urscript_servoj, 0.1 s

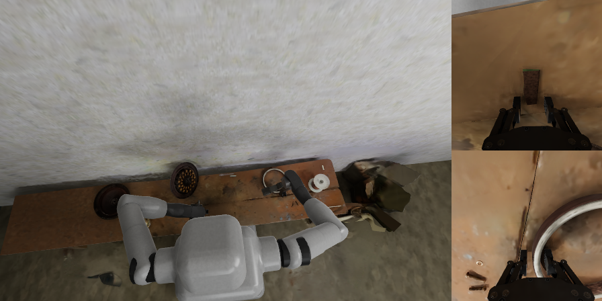R joints 17 52 -50 -76 -31 4 58, 313 -385 19, 0 0 -100, 98 22 1, 23. L joints -59 27 126 -97 52 3 -51, 241 110 16, 15 -2 -99, 16 99 0, 33. Camera 43 -36 1393, 39 -3 -92, -10 -100 -1
servoj([0.3038, 0.9149, -0.8650, -1.3210, -0.5483, 0.0698, 1.0050]) # right
rq_move(174) # right
servoj([-1.0337, 0.4730, 2.2055, -1.6888, 0.9148, 0.0456, -0.8941]) # left
rq_move(139) # left

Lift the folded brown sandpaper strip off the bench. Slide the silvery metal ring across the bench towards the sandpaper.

rq_move(179) # right
servoj([-1.0322, 0.4752, 2.2109, -1.6862, 0.9230, 0.0429, -0.8785]) # left
rq_move(168) # left
